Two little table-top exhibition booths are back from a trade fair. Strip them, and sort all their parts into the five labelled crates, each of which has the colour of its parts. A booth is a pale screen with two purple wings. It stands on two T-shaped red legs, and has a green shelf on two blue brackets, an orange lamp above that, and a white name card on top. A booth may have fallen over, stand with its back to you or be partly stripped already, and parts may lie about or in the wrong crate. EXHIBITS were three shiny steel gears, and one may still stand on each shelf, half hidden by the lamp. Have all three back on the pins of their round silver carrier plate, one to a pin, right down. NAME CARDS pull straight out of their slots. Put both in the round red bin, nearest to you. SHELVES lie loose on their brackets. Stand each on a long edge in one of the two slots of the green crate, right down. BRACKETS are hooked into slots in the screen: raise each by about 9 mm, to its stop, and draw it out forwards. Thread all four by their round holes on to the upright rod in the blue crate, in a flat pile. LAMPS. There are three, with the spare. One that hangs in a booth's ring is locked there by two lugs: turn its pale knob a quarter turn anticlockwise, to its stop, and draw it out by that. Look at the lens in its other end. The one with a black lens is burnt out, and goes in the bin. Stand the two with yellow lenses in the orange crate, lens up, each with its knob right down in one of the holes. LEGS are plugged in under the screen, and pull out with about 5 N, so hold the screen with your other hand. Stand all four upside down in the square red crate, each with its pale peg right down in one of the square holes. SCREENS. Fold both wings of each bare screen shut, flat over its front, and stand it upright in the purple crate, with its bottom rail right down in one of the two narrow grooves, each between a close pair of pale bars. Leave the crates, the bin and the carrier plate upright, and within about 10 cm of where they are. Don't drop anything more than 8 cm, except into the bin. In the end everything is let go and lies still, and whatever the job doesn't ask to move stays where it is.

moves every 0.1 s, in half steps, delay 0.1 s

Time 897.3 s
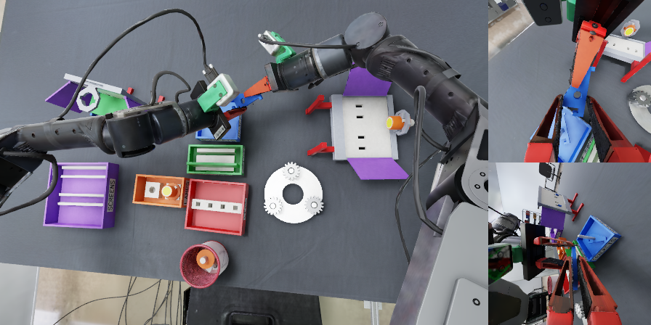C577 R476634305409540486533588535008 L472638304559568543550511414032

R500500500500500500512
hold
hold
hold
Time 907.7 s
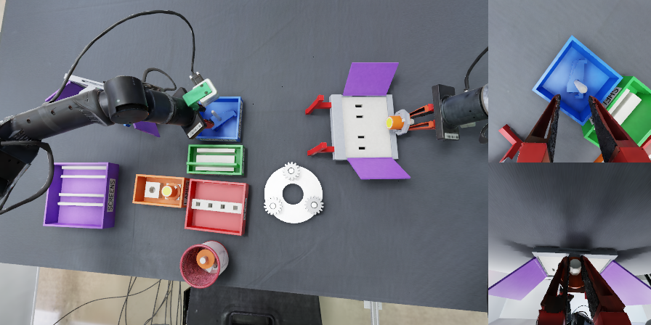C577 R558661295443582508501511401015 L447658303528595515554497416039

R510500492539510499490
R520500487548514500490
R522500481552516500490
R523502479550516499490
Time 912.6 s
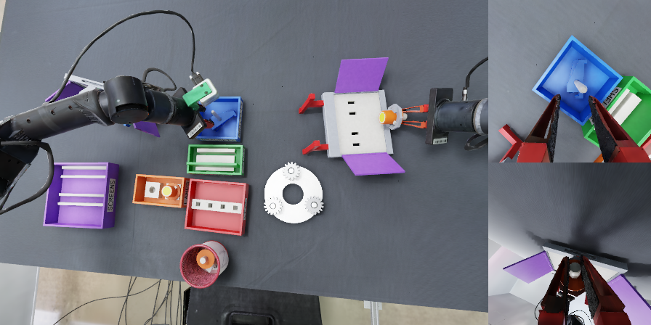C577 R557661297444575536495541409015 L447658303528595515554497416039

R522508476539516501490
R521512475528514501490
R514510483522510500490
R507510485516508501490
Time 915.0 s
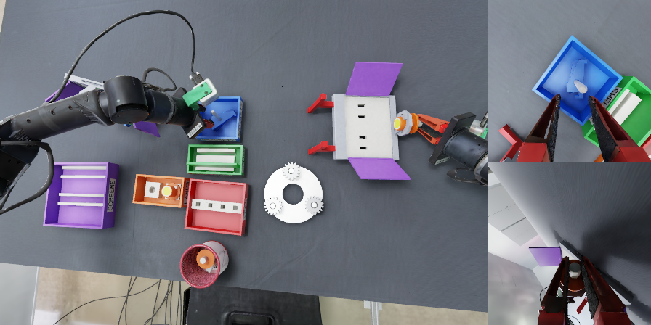C577 R565662295450555567486571431015 L447658303528595515554497416038

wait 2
R509502501494498501490 L505472484508504495507
R523506501492498502490 L511444471517506487507
R534506503492498497490 L515414446532514475500
R535504501489498498490 L516402427541518469500
R522496502489496498490 L516400408546522465500
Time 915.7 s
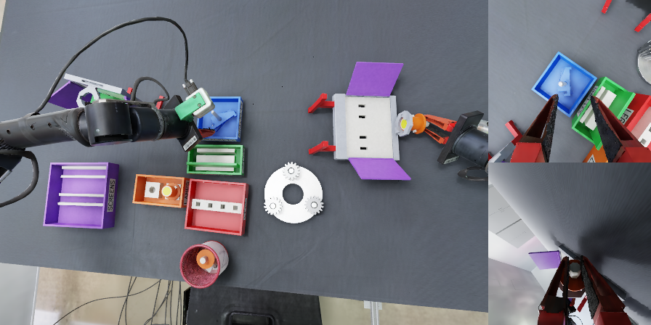C577 R570663294448560561486565425015 L451643292543585530547507412045

R514490504489496498490 L518400405550524463500
R510482504488496500490 L521406397549524460500
R512478503488498500490 L524416392547524459500
R510464504489496498490 L532450423533518471500
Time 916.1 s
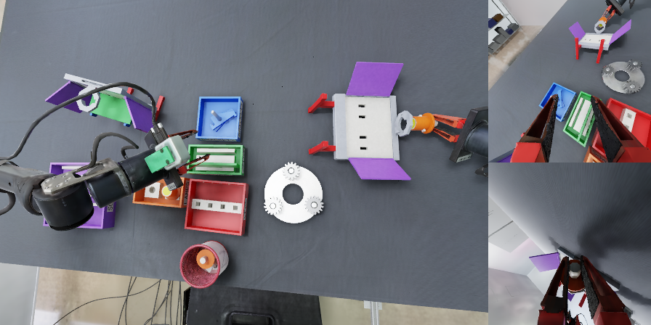C577 R572661294447565554488557419015 L457621274570553548537530412045

R505450503489496498490 L541482458519512481500
R502430504494498498490 L529496488511506490500
R503416502497498498490 L516502489
R494410498497496501490 L505502496
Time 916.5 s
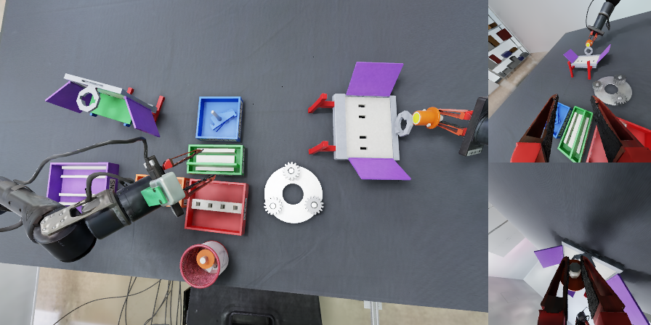C577 R571651294446570547490550414015 L461618269576543548536534413045

R478406498496494502490 L505502496
R432430492496484507490 L504502498
R394452487497476512490 L504502498
R373470481495474516490 L504502498
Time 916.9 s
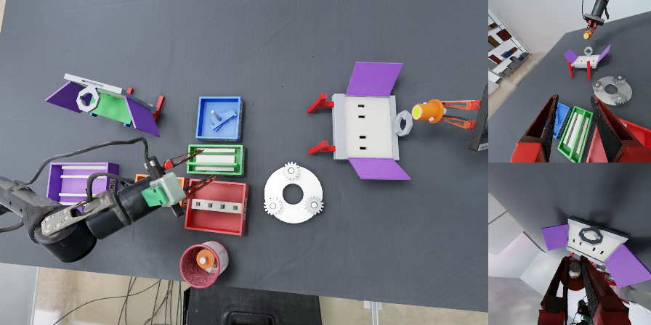C577 R560637292439569539495546411015 L461618269576543548536534413045

R366476479495472516490 L504500498
R360478477494472517490
R360478477492472516490
R360478477492472516490
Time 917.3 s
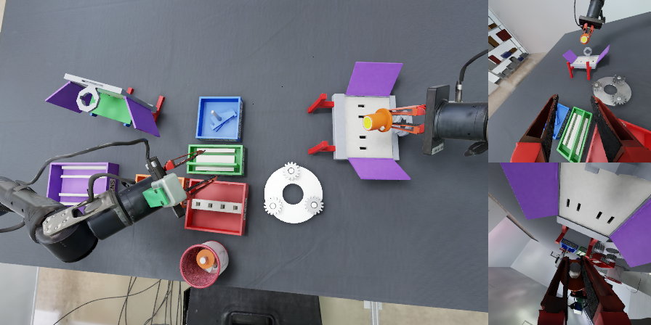C577 R535633288426563523506541409015 L462618268577543548535534413045

R360478477494472517490
R359482476494470517490
R357484475492470516490
R354488473491472518490
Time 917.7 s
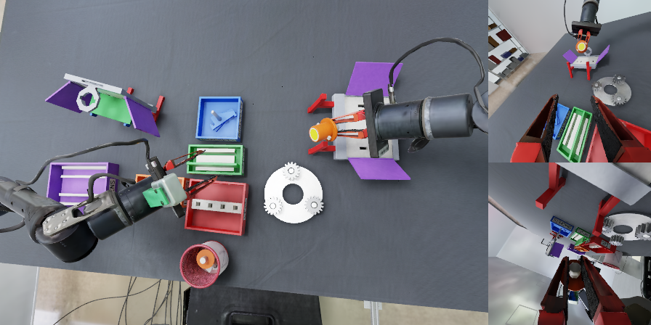C577 R510629284417556507518538409015 L462618268577543548535534413045

R353490470491470518490
R356498470491470518490
R357502471491472518490
R381510474493476515490
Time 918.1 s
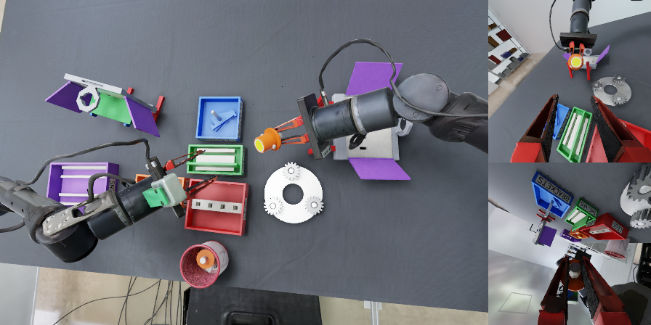C577 R484627279412546488530536412015 L462618268577543548535534413045

R406518480495482511490
R448516486496490507490
R479510492496496502490
R496504495
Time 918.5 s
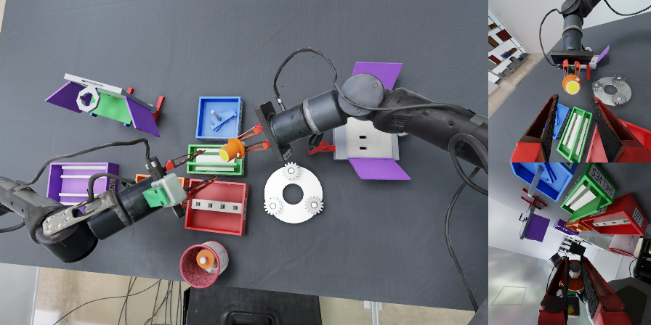C577 R471629277411541479537536414015 L462618268577543548535534413045

hold
R501504498
R501504498
hold
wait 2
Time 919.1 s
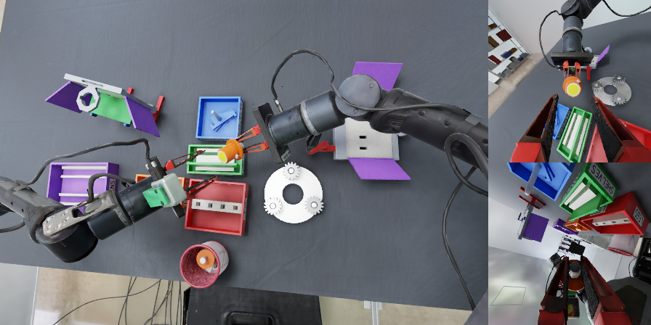C577 R471629277411541479536535414015 L462619269576543549536535413045

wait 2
L517512514502498501500
L535526527503496499500
L543526522
L538522515
L522510510
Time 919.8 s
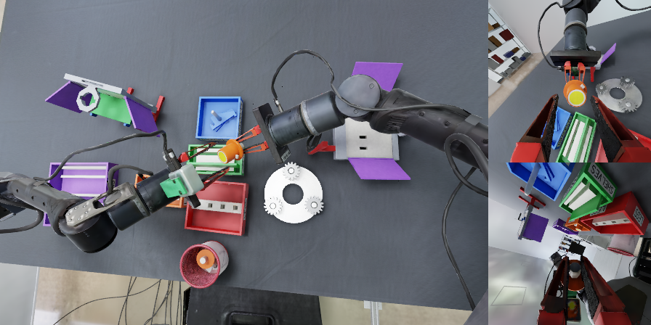C577 R471629277411541479536535414015 L468623273576542550537535414045

L508504503
L501500498500500500460
L501500498500500500460
L500500500500500500469
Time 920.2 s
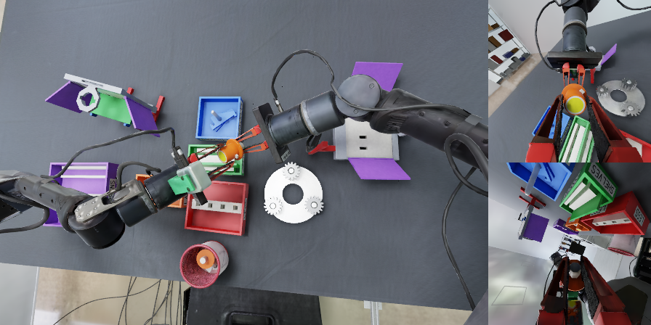C577 R471629277411541480536535414015 L469623274576542550537535414029

L500498500500500500471
L500500500500500500471
L500500500500500500471
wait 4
R500500500500500500516
R500500500500500500516
R500500500500500500513
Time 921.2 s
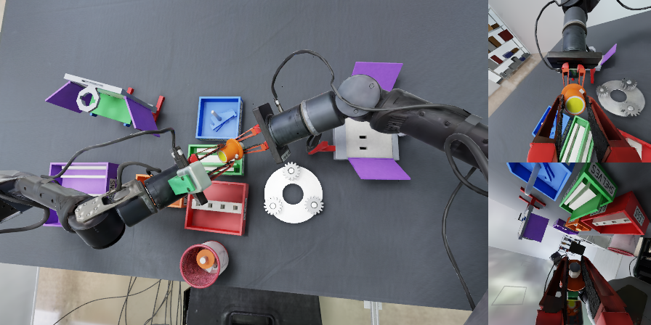C577 R471629277411541479536535414028 L469623274576542550537535414029

hold
hold
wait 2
R526486507
R551474513503500499500
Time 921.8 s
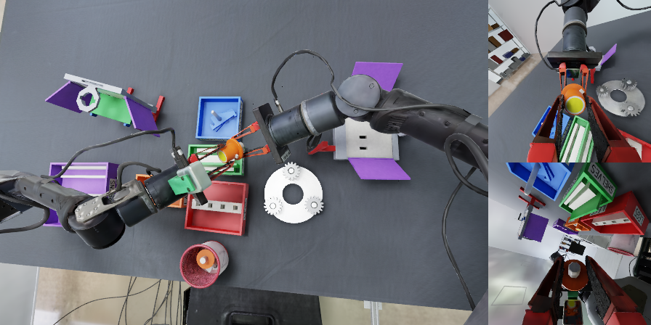C577 R472629276411541478537535414029 L469623274576542550537535414029

R592480527514494490500 L469504492492496505490
R618486535523486482500 L438510486485490509490
R632500539533478474496 L397518479474484514490
R635510538538472470500 L372522478468480520490
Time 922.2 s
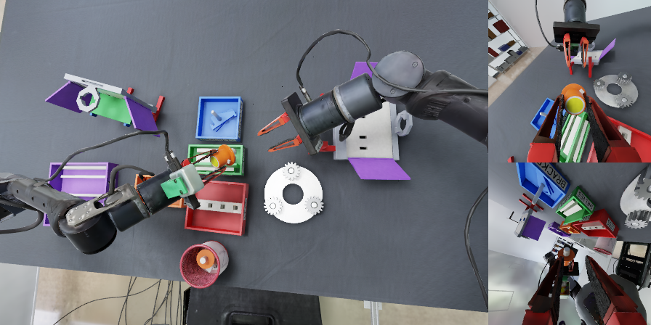C577 R496629281422556474555543428028 L457627269569554548541525412029

R633516537539472468500 L361528476469478523490
R630520538540472466500 L360532477470478521490
R629524535540470466500 L365542473468478520490
R631528533538470467500 L364548475467478522490
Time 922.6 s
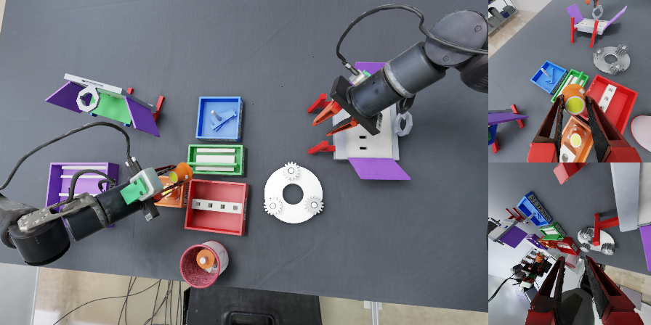C577 R522635287443579478579544457027 L431635263554574540550511414029

R627536531537472469500 L385544479472480518490
R627544528537472469500 L406536488480482513490
R626546526534472469500 L431528489486488510490
R624546525534474469500 L447524490488492507490
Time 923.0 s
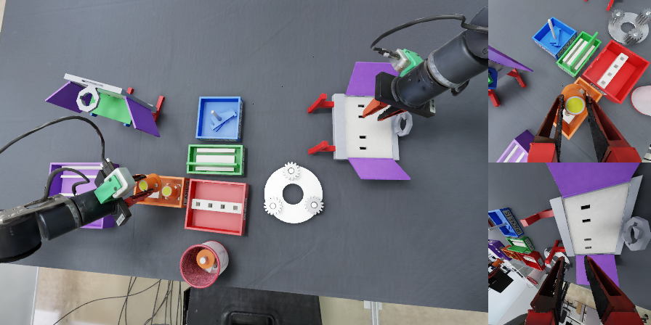C577 R544642293464593489593534485027 L416641261543583536557506418029

R601540519528480475500 L457522489488492507490
R581534511521486482500 L458522488488492507490
R544520505511494490500 L463526491490494505490
R518510497 L467532493492494505490
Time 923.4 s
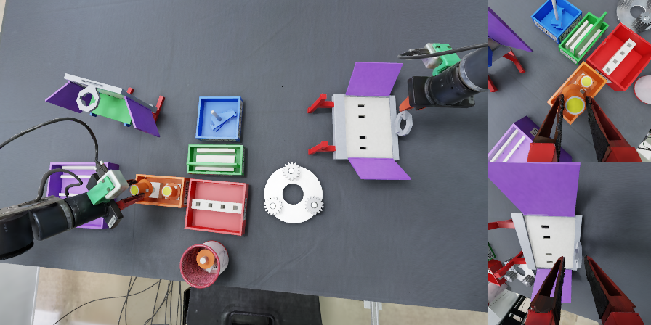C577 R560648297477597501597523500027 L410644258539586531559502419029

L482532495496496502490
L495530497
L500524500
L500520500
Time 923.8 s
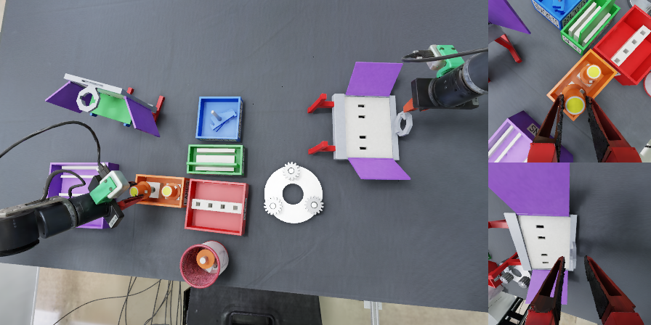C577 R560649297477597501597523500027 L407650258538588530561501421029

L501514498
L502512497
L503506499
L503504499
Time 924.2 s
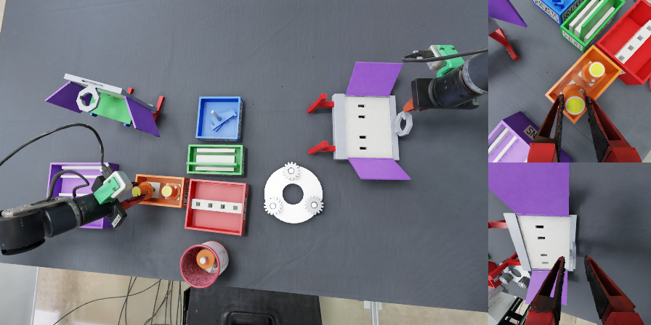C577 R560649297477597501597523500027 L407652258537588530561501421029

hold
hold
L502504501
L501510503
L499512502
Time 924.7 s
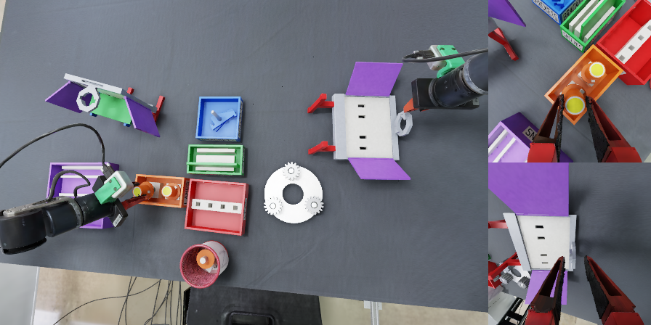C577 R560649296477597501597523500027 L407653258538588530561501421029

L498510499
L501506498
L498502496
L493502496
